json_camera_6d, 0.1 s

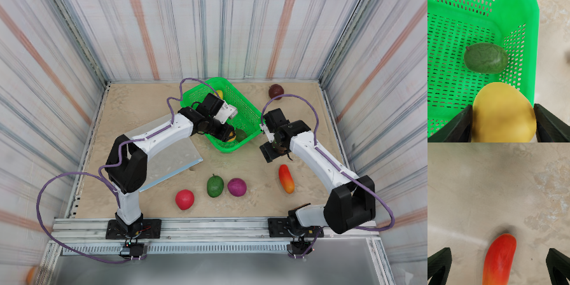R 243 33 929, 12 23 96, 89 -45 -1, 78. L 58 -40 951, 57 18 80, 68 44 -58, 51. Camera 956, 0 -49 -87
{"right": {"position": [0.243, 0.033, 0.929], "rotation": [-0.430, -0.863, 0.264, 0.894, -0.447, -0.007], "gripper": 0.078}, "left": {"position": [0.058, -0.040, 0.951], "rotation": [0.462, -0.878, -0.129, 0.681, 0.444, -0.583], "gripper": 0.051}}

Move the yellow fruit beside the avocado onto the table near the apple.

{"right": {"position": [0.218, 0.006, 0.933], "rotation": [-0.478, -0.832, 0.282, 0.873, -0.487, 0.042], "gripper": 0.081}, "left": {"position": [0.029, -0.044, 0.904], "rotation": [0.360, -0.909, -0.210, 0.706, 0.412, -0.576], "gripper": 0.047}}
